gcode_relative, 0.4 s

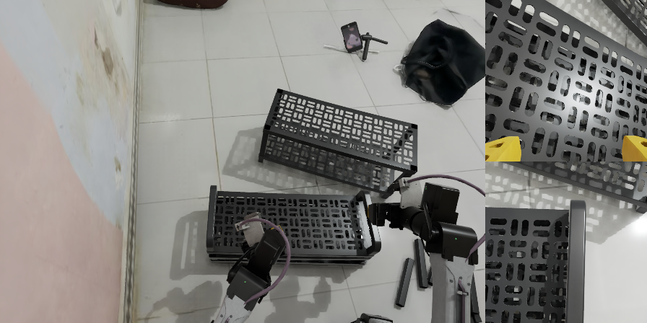R 301 -267 328, 61 -3 -80, 0 -100 4, 94. L 265 82 240, 72 -24 -65, 17 -85 50, 52. Camera -13 204 1100, 52 -6 -85, -4 -100 5

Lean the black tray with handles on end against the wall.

T1 G91 G1 X8.4 Y1.7 Z2.1 A-0.5 B-2.5 C0.6 S94.0
T2 G91 G1 X-11.7 Y-42.8 Z-21.2 A-9.7 B-5.1 C4.5 S49.6
